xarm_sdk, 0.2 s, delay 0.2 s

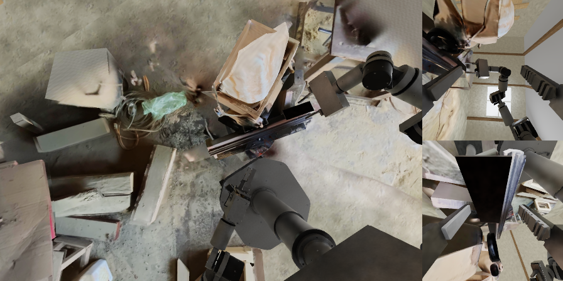R 454 -292 1125, -6 51 -86, -95 23 20, 63. L 393 45 1306, 53 -85 -4, 5 -1 100, 78. Camera 524 109 2029, 3 -2 -100, -54 -84 0
right.set_servo_cartesian([453.8, -291.8, 1125.3, 166.6, 28.3, -109.8])
right.set_gripper_position(690)
left.set_servo_cartesian([393.3, 45.1, 1306.0, 92.3, 2.0, 32.1])
left.set_gripper_position(847)

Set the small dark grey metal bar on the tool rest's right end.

right.set_servo_cartesian([426.5, -314.6, 1179.6, 167.0, 28.2, -110.0])
right.set_gripper_position(673)
left.set_servo_cartesian([393.3, 45.0, 1306.0, 92.4, 2.1, 32.1])
left.set_gripper_position(849)
